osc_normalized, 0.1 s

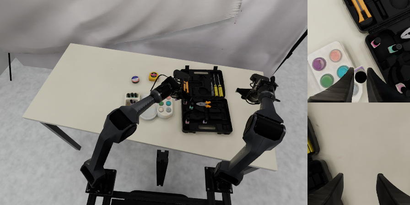R 379 -477 136, 33 -18 -93, -46 -89 1, 40. L 393 -96 164, 39 -20 -90, -50 -86 -2, 14. Camera -132 15 962, 51 1 -86, 0 -100 -2

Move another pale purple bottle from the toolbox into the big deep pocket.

[0.000, 0.000, 0.000, 0.000, 0.000, 0.000, 0.20, 0.001, 0.088, -0.009, -0.002, -0.006, 0.000, 1.00]
